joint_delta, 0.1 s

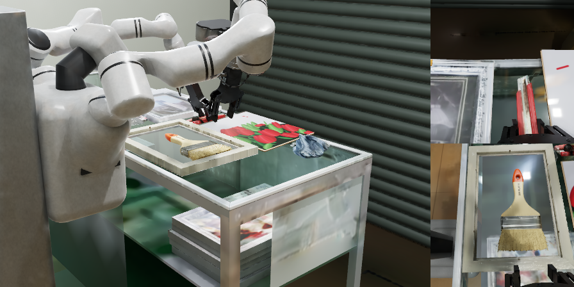R joints 81 68 -105 -68 -80 -106 145, 356 -78 131, 1 31 -95, 100 -1 0, 46. L joints -73 -70 129 53 101 71 152, 558 253 19, 43 1 -90, 1 -100 0, 34. Camera -479 -1073 494, 60 73 -32, 77 -63 0

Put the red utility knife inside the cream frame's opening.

R497496502500503497497501 L500500500500500500500478
